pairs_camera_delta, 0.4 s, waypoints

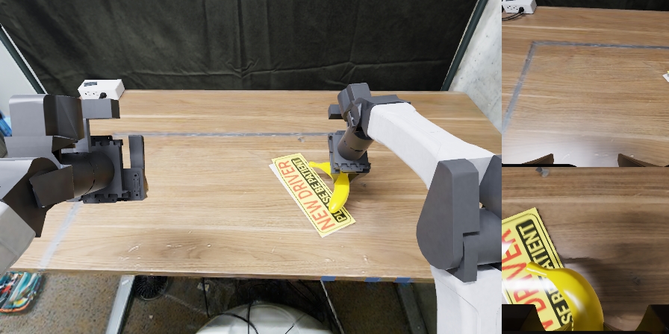R 225 33 728, 2 36 93, 100 2 -3, 32. L -226 40 519, -1 -10 100, 100 -3 0, 74. Camera 621, -1 -69 -73

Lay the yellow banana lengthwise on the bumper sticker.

R: position x=-44 y=-16 z=+27 rotation rx=+1.5 ry=-9.5 rz=-9.9 grip=-10 | L: position x=+0 y=+0 z=+0
